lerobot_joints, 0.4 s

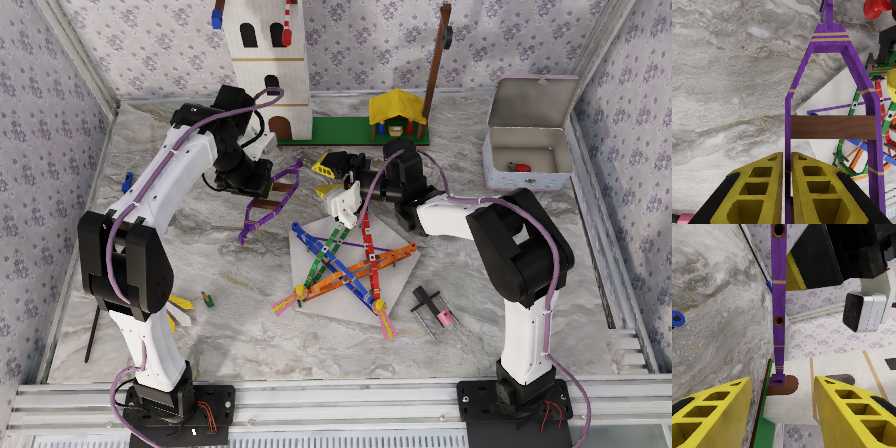R joints 28 114 62 37 -42 -82, 400 42 148, 31 93 -20, 36 9 93, 46. L joints -19 108 98 -69 11 -1, 369 159 150, 11 -23 -97, -30 -93 19, 4. Camera -152 2 953, 49 1 -87, -1 -100 -2
{"right_j1.pos": 28.4, "right_j2.pos": 113.6, "right_j3.pos": 61.6, "right_j4.pos": 36.6, "right_j5.pos": -41.8, "right_j6.pos": -81.9, "right_grip.pos": 49, "left_j1.pos": -18.5, "left_j2.pos": 108.1, "left_j3.pos": 97.7, "left_j4.pos": -69.2, "left_j5.pos": 11.0, "left_j6.pos": -0.8, "left_grip.pos": 4}

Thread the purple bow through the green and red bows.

{"right_j1.pos": 30.5, "right_j2.pos": 117.1, "right_j3.pos": 64.5, "right_j4.pos": 37.9, "right_j5.pos": -39.3, "right_j6.pos": -80.0, "right_grip.pos": 49, "left_j1.pos": -18.4, "left_j2.pos": 108.0, "left_j3.pos": 97.6, "left_j4.pos": -68.6, "left_j5.pos": 10.9, "left_j6.pos": -0.9, "left_grip.pos": 0}
